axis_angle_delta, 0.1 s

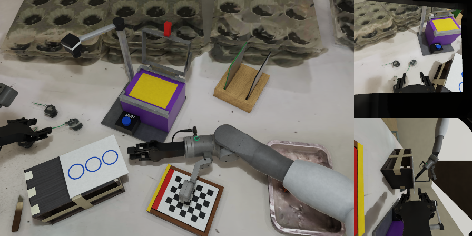R 395 131 111, -7 100 0, 0 0 100, 29. L 476 388 125, 62 -36 -70, -51 -86 -1, 48. Camera 125 21 752, 51 -1 -86, -3 -100 0

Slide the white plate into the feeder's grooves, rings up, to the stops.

right position: 0.0 0.1 0.1; gripper: 3.0
left position: 4.5 1.9 -2.9; rotation: 0.04 0.03 1.00 13.5; gripper: 5.8
